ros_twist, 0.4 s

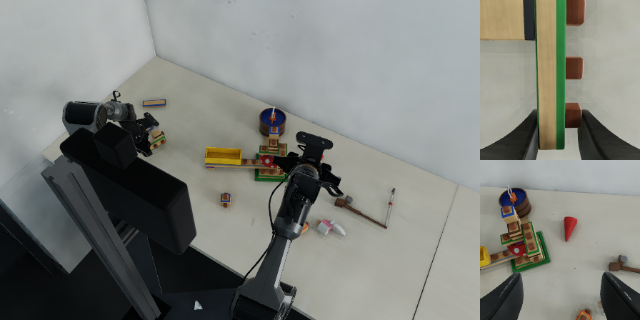R 257 -231 372, 74 22 -63, 19 -97 -11, 57. L 241 381 41, 12 -6 -99, -35 -94 1, 26. Camera -346 -411 1176, 51 33 -79, 53 -85 -1

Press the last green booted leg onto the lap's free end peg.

right_twist: {linear: {x: 0.000, y: 0.000, z: 0.000}, angular: {x: 0.00, y: 0.00, z: 0.00}}
right_gripper: {position: 0.058}
left_twist: {linear: {x: 0.000, y: 0.000, z: -0.004}, angular: {x: 0.00, y: 0.00, z: 0.00}}
left_gripper: {position: 0.000}
